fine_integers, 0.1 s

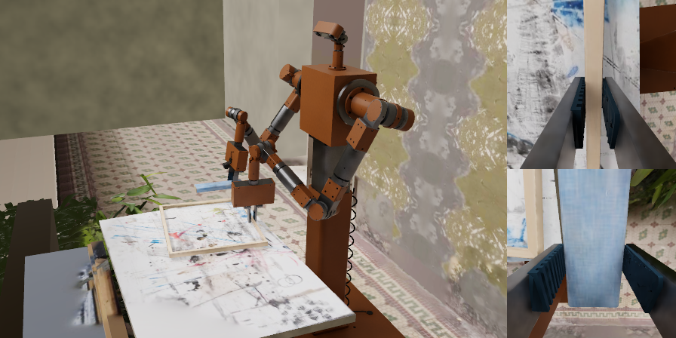R 333 -267 65, 17 0 -99, 0 -100 0, 47. L 349 25 21, -2 -15 -99, -100 10 0, 12. Camera 948 1674 864, -32 -88 -34, -94 34 0
33332,-26723,6524,31281,12,2708,4722,34926,2524,2079,20265,-22392,1550,1238

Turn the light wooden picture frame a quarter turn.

33405,-26516,6563,31306,58,2750,395,34958,3326,2038,19474,-22900,1572,0
